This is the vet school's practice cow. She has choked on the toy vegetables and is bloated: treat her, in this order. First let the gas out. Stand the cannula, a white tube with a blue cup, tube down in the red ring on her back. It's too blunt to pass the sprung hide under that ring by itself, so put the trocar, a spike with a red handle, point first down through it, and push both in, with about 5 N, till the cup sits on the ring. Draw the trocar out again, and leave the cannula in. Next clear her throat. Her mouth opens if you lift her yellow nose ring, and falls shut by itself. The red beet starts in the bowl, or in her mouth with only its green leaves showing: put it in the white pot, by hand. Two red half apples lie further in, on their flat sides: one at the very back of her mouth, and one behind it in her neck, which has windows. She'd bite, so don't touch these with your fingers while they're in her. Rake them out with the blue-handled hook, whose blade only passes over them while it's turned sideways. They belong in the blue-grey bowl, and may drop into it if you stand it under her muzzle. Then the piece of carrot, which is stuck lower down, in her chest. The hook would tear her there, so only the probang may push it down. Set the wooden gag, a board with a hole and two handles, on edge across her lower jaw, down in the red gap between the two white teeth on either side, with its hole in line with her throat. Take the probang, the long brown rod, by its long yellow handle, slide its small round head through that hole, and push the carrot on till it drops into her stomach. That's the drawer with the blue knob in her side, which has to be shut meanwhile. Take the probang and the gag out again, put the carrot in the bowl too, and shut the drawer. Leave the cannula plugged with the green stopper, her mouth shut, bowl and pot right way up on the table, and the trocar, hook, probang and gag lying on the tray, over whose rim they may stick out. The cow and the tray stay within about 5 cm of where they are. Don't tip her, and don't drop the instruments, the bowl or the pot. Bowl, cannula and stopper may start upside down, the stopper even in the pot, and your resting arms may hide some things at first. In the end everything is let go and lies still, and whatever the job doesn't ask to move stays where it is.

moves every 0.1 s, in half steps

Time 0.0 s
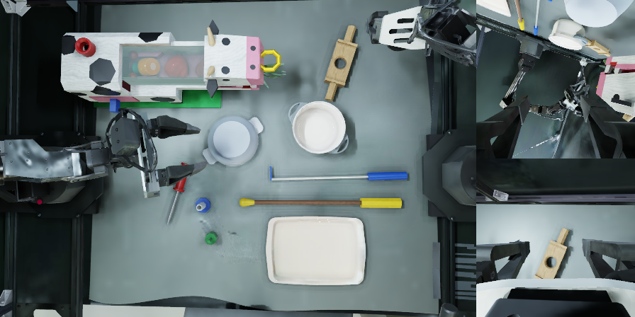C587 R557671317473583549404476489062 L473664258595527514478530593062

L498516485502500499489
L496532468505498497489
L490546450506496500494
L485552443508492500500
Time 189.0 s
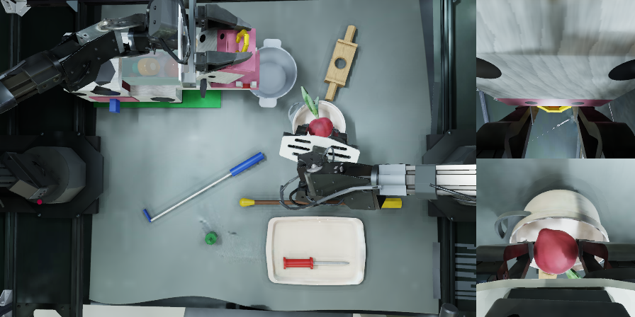C587 R533701272517587546597493478046 L496646300600509498502502600040

R510524502
R510522502
R506512501
R502502499500500500500
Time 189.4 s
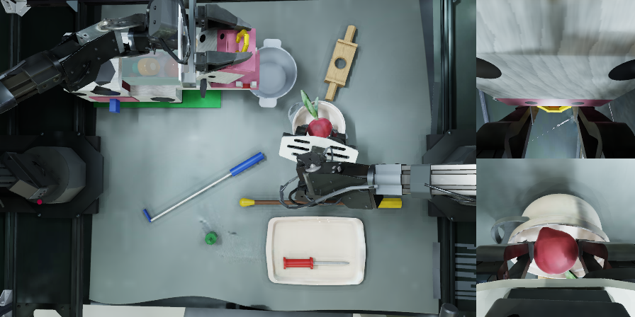C587 R533703272517587546597493478045 L496646300600509498502502600040

hold
hold
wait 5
R502500500500500500514
R500500500500500500513
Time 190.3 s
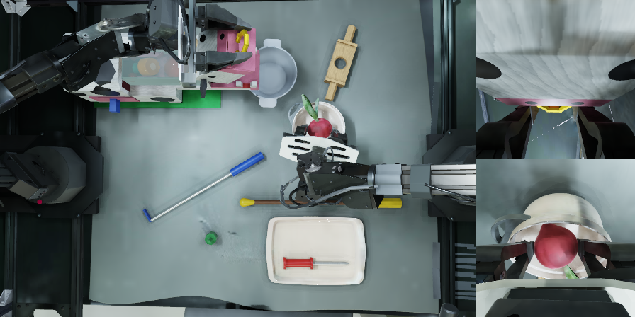C587 R533703272517587546597493478052 L496646300600509498502502600040

R500500500500500500508
hold
hold
hold
R498478493
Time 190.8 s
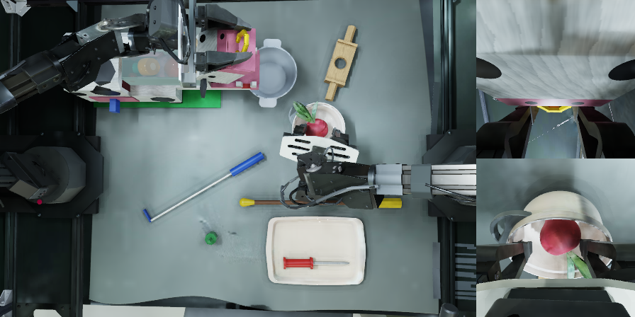C587 R533703272517587546597492478056 L496646300600509498502502600040

R495456488500500502500
R490430483
R482416481
R478414480496502507490
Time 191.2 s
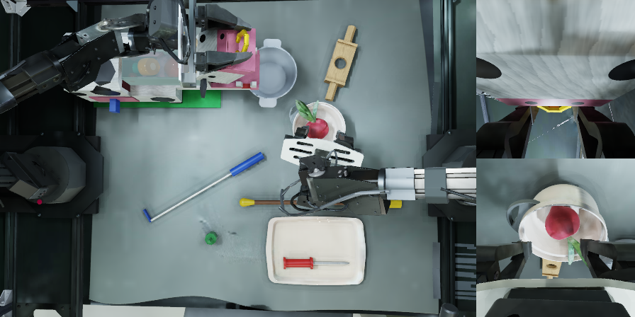C587 R533693269518587546597492477055 L496646300600509498502502600040

R476418480494504509490
R469434482488510516494
R463450483483514518500
R459468484476518523500
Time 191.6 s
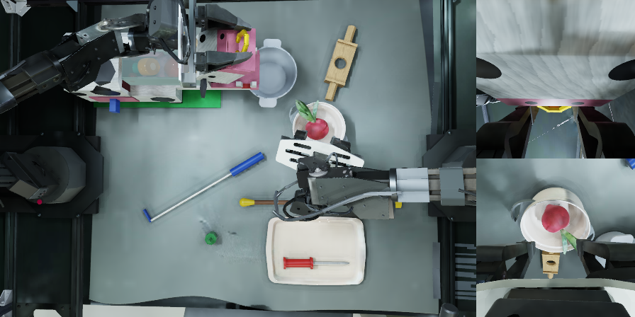C587 R529685265514592537596497471048 L496646300600509498502502600040

R456476487473520526500
R452486486472522528500
R448492485472522528500
R450496485470524528500
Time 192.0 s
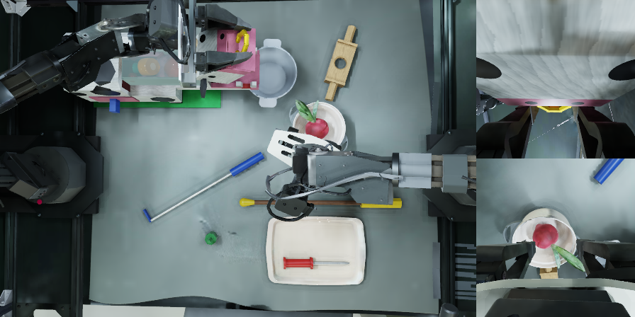C587 R523685262505598520591503459048 L496646300600509498502502600040

R448500487470524528500
R450502487471526526500
R450504485471524526500
R448504485471524526500
